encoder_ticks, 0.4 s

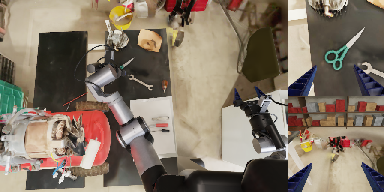R joints 10 -19 5 -135 -11 40 -81, 442 -217 139, 96 15 -25, 15 -99 -2, 103. L joints -51 31 43 -60 12 87 125, 539 473 72, 51 -3 -86, -5 -100 0, 80. Camera 195 291 1008, 21 1 -98, 4 -100 0
2160,1834,2102,508,1925,2502,1122,103,1467,2396,2537,1363,2184,3035,3469,80

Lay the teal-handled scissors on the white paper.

2160,1834,2102,508,1925,2502,1122,103,1455,2399,2536,1405,2180,3005,3475,80
